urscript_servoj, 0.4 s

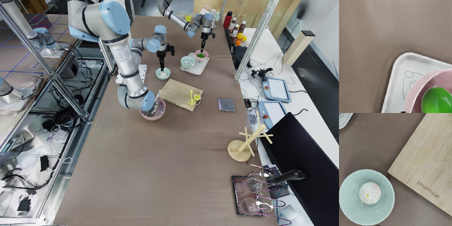R joints 22 -55 120 -113 105 64, 297 -108 181, 0 0 -100, 16 -99 0, 68. L joints -58 -131 -57 -129 -141 -46, 672 307 77, -5 -31 -95, -14 -94 32, 4. Camera 408 -1129 1009, -2 57 -82, 100 5 1
servoj([0.3857, -0.9649, 2.0984, -1.9677, 1.8275, 1.1227]) # right
rq_move(57) # right
servoj([-1.0136, -2.2800, -0.9937, -2.2485, -2.4670, -0.7997]) # left
rq_move(244) # left

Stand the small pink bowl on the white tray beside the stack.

servoj([-1.0022, -2.2877, -0.9605, -2.2819, -2.4588, -0.8110]) # left
rq_move(255) # left
